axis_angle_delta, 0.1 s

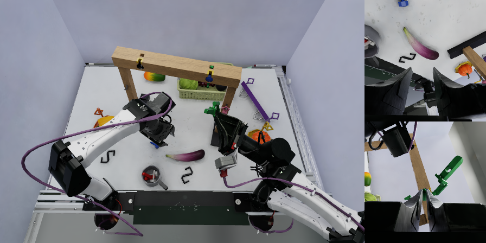R 180 -89 379, 43 86 28, -10 -26 96, 9. L 211 69 161, 23 -14 -96, 77 -58 26, 40. Camera -172 21 944, 51 -1 -86, 0 -100 1

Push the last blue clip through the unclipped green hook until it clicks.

right position: 0.2 0.6 -1.0; rotation: -0.43 0.69 0.58 1.8; gripper: 0.0
left position: 1.2 1.8 -3.3; rotation: 0.92 -0.25 0.30 16.8; gripper: 4.0
